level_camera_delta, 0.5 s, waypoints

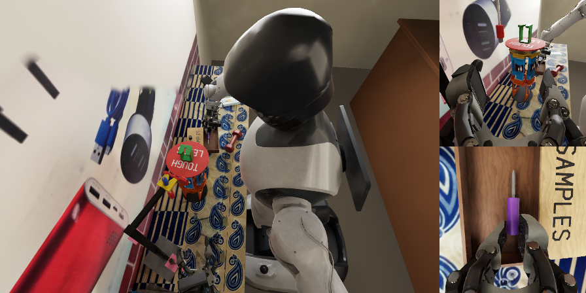R -67 1030 816, -13 80 -58, -98 -19 -4, 14. L -77 680 133, -29 -16 95, 96 0 29, 68. Camera 1055, 0 82 57, 100 0 0

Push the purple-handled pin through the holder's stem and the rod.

R502459512500500500486 L500500500500500500501
